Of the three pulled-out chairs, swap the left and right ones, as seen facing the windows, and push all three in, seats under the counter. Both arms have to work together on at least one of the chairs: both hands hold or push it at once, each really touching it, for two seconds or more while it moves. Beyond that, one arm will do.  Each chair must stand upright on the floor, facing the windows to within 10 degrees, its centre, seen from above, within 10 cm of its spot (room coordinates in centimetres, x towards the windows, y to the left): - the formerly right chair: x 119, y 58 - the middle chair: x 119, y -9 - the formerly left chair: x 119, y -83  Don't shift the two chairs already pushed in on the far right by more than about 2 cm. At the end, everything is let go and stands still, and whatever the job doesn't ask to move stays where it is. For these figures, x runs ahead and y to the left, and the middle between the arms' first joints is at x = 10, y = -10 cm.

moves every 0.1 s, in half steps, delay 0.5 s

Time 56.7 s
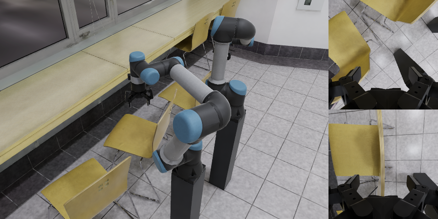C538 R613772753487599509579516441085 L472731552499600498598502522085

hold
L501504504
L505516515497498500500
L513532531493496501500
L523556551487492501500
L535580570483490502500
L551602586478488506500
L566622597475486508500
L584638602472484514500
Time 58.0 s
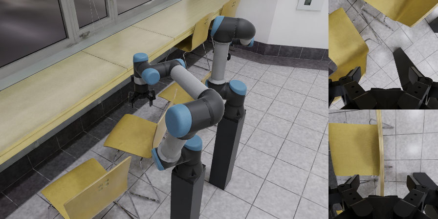C538 R613772752487599509579516440085 L475740560498600492597504526085

L637664554481486543500
L635658536487488546500
L629648520491490548500
L622638506497492548500
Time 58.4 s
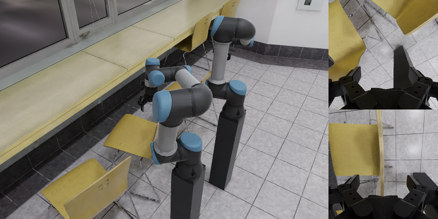C538 R613772752487599509579516441085 L486757573492598480594514532085

L610624495502494548500
L594610487505496546500
L578594483510498542500
L562576480510498536500
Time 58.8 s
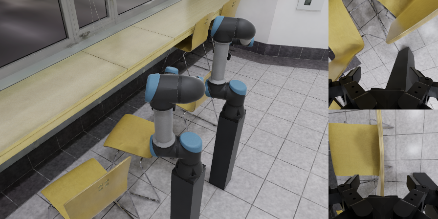C538 R613772752487599509579516441085 L503776580478593471588532535085

L548560482509500529500
L532542485508500522500
L521528490505500515500
L510516494502500509500
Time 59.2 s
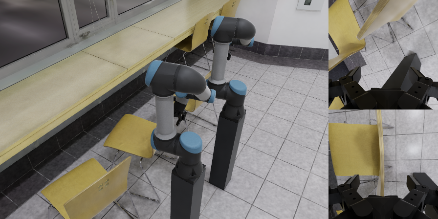C538 R613772752487599509579516441085 L516791581461587470579548538085

L505508496
L500504497
L500504497
hold
